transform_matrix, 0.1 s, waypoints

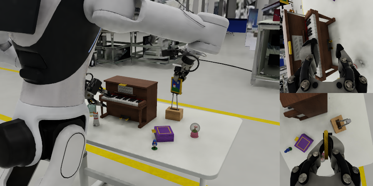R 474 -240 235, 13 48 -87, 96 -27 0, 8. L 267 20 140, 49 -70 -52, -65 11 -75, 39. Camera -658 -730 565, 81 50 -31, 52 -85 0
right matrix: 0.232 0.964 0.132 0.474 0.836 -0.267 0.480 -0.240 0.497 -0.001 -0.867 0.235; gripper: 0.008
left matrix: -0.585 -0.648 0.488 0.267 -0.704 0.108 -0.702 0.020 0.402 -0.754 -0.519 0.140; gripper: 0.039

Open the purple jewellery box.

right matrix: 0.236 0.962 0.137 0.472 0.834 -0.273 0.480 -0.272 0.499 0.001 -0.867 0.190; gripper: 0.000
left matrix: -0.730 -0.518 0.446 0.257 -0.623 0.235 -0.746 -0.044 0.282 -0.822 -0.494 0.122; gripper: 0.040
